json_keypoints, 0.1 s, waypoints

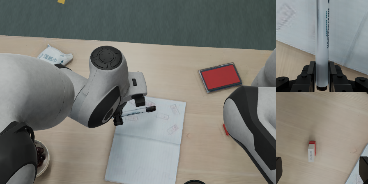R 361 -254 245, 0 0 -100, -37 93 0, 85. L 402 93 78, 1 -1 -100, -95 -32 -1, 14. Camera 21 -21 1037, 43 6 -90, 13 -99 0
{"right": {"points": [360.3, -254.4, 365.0, 379.9, -302.7, 244.8, 341.3, -205.1, 245.1]}, "left": {"points": [400.7, 93.6, 197.8, 386.1, 87.1, 77.6, 418.4, 98.0, 78.0]}}

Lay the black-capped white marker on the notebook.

{"right": {"points": [360.5, -254.8, 365.8, 380.0, -303.4, 245.8, 341.2, -205.9, 245.9]}, "left": {"points": [410.2, 48.4, 182.8, 399.9, 46.2, 62.9, 419.3, 51.0, 62.8]}}
